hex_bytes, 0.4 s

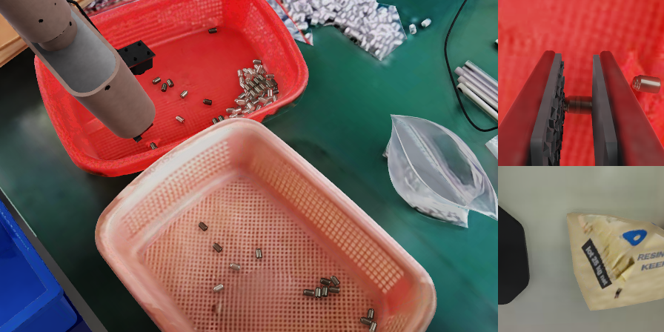R 263 477 -114, -1 100 -2, 62 -1 -78, 82. L -134 556 381, 19 97 15, 64 -1 -76, 9. Camera 599, 0 87 50, 100 1 0

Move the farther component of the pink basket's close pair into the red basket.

80080080080080080001880C80D83380A7FC7FDBAF
